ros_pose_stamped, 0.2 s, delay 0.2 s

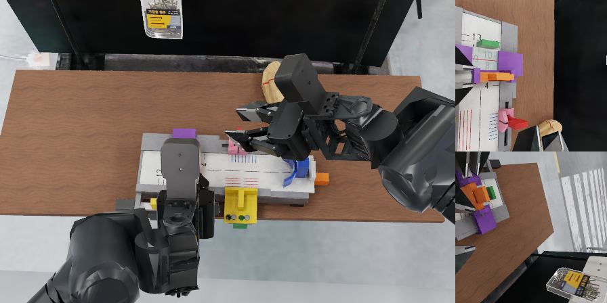R 514 -29 244, 28 80 -53, 93 -36 -4, 37. L 429 45 193, 72 3 -69, 4 -100 0, 14. Camera 144 -27 936, 42 2 -91, 5 -100 0
right_pose: {position: {x: 0.5135, y: -0.0288, z: 0.2444}, orientation: {x: -0.727, y: -0.488, z: -0.387, w: 0.288}}
right_gripper: {position: 0.0372}
left_pose: {position: {x: 0.4295, y: 0.0455, z: 0.1933}, orientation: {x: -0.920, y: -0.018, z: -0.391, w: 0.006}}
left_gripper: {position: 0.0138}

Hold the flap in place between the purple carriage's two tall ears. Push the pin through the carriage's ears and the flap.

right_pose: {position: {x: 0.5431, y: -0.0625, z: 0.2243}, orientation: {x: -0.812, y: -0.375, z: -0.394, w: 0.213}}
right_gripper: {position: 0.0462}
left_pose: {position: {x: 0.4300, y: 0.0457, z: 0.1934}, orientation: {x: -0.920, y: -0.018, z: -0.391, w: 0.007}}
left_gripper: {position: 0.0000}
